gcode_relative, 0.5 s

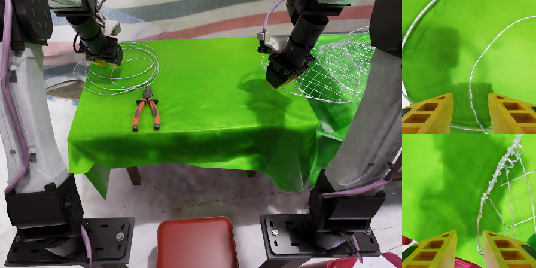R 366 -221 63, 11 10 -99, 55 -83 -2, 25. L 501 255 33, 36 -6 -93, -18 -98 0, 33. Camera -136 12 473, 63 -4 -78, -3 -100 3

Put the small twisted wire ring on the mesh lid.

T1 G91 G1 X0.0 Y-0.1 Z-9.0 A0.0 B0.2 C0.0 S24.7
T2 G91 G1 X-0.2 Y0.3 Z-8.9 A0.1 B-0.2 C0.3 S33.9
